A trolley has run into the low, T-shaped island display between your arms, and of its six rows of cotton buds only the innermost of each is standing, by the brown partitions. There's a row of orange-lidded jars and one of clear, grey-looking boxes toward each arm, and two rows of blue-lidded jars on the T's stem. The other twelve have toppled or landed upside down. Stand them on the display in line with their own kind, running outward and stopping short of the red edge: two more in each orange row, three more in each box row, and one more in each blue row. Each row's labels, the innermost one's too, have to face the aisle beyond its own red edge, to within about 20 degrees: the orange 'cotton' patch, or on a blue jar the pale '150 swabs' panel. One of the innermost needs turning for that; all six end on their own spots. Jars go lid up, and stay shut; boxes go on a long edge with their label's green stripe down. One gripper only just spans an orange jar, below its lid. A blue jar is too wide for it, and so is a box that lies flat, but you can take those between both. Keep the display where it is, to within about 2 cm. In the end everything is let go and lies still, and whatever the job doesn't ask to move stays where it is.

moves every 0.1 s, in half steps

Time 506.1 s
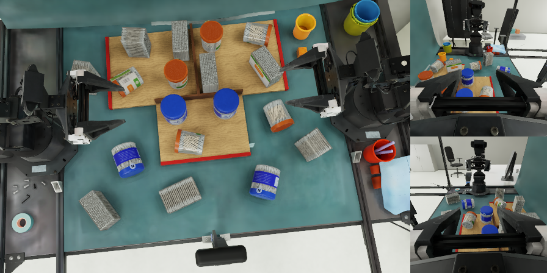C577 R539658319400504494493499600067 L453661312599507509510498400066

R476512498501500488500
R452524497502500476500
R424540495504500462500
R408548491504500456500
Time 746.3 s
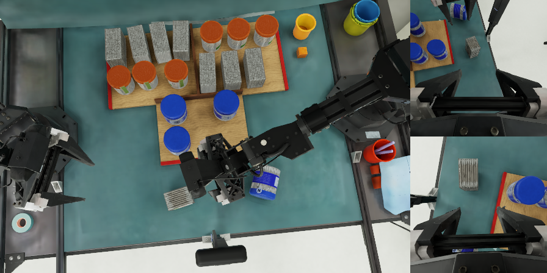C577 R493695272454588489470497595066 L436661274570568480485487402066

R460516434493492513500 L453466614510504499500
R468514463495496510500 L470492626518488506500
R480498480497498508500 L494528626522472524500
R485484488497500508500 L510554622521462536500
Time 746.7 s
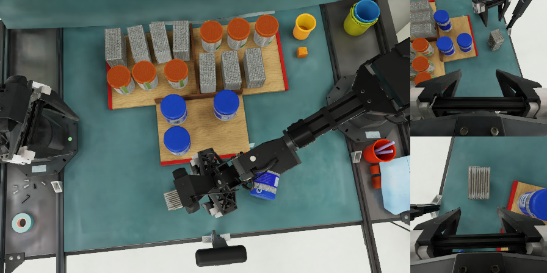C577 R489701266453587487467497595066 L430660298567574494493499400066

R491474491495500508500 L525566595514466546500
R493472491495500508500 L533568572505474549500
R493472493497500508500 L534558544498486542500
R495474493497500506500 L531544531497494532500
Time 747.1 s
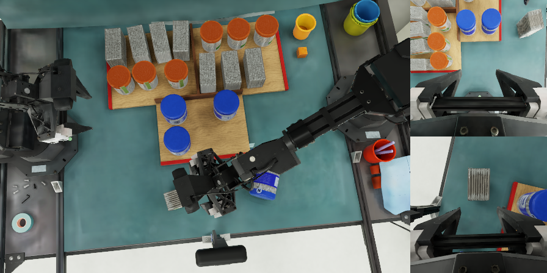C577 R489700266452587487468497595066 L432672311546589508509504400066

R495474491497500506500 L525522514496498518500
R499480494 L518506502495500508500
R501484494 L514498497
R500484496 L515496495
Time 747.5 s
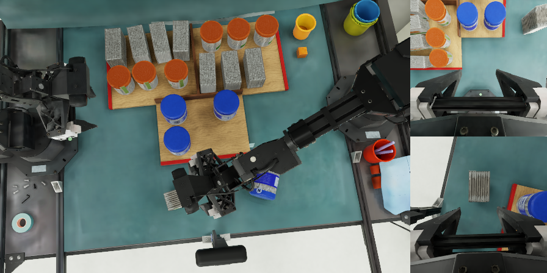C577 R488699266451586486468497595066 L433674312540591507509503401066

R500488496 L514494497
R498494500 L512498497
L510496497
L508498501
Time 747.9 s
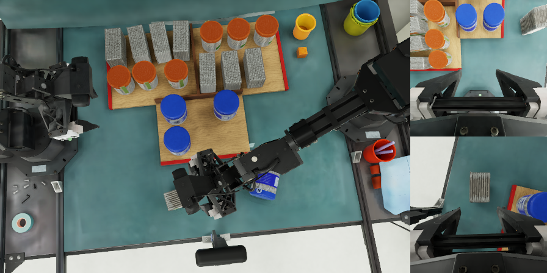C577 R488698266450585486468497595066 L434674312540591506509503400066

L504498500
hold
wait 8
R486526497500502500500
R471546493500504500500
